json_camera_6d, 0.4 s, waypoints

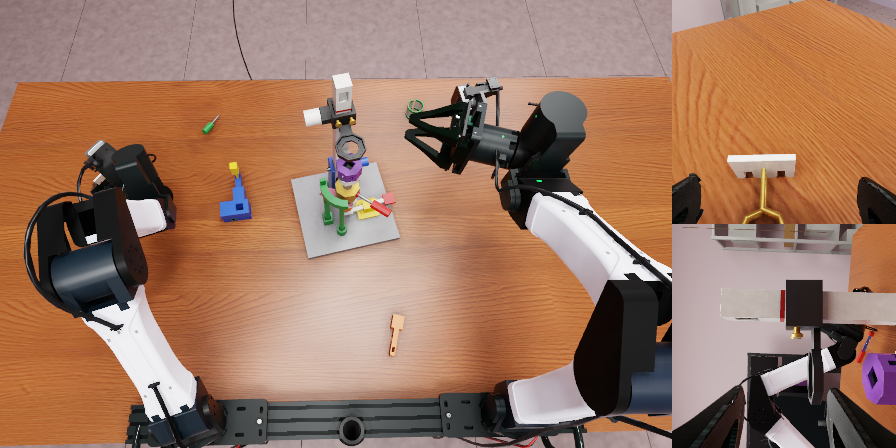R 119 -145 593, -96 -25 11, 1 36 93, 39. L -484 -107 845, -78 -32 53, 54 -77 34, 74. Camera 795, 1 -37 -93
{"right": {"position": [0.119, -0.145, 0.593], "rotation": [0.275, -0.898, 0.343, 0.011, 0.360, 0.933], "gripper": 0.039}, "left": {"position": [-0.484, -0.107, 0.845], "rotation": [-0.302, -0.553, -0.777, 0.543, -0.769, 0.337], "gripper": 0.074}}

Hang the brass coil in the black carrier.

{"right": {"position": [0.120, -0.145, 0.592], "rotation": [0.283, -0.898, 0.338, 0.018, 0.357, 0.934], "gripper": 0.038}, "left": {"position": [-0.514, -0.104, 0.871], "rotation": [-0.292, -0.533, -0.794, 0.495, -0.795, 0.351], "gripper": 0.074}}
